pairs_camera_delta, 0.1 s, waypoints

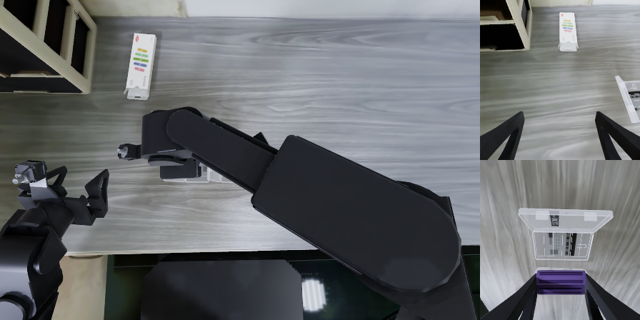R -103 -4 557, 6 17 98, -4 -98 17, 48. L -296 27 503, 5 -65 76, 100 8 0, 78. Base. Camera 636, 3 -17 -98

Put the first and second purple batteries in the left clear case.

R: position x=+0 y=-2 z=+10 rotation rx=-0.4 ry=+0.0 rz=-0.7 grip=-10 | L: position x=+0 y=+0 z=+0 grip=-1
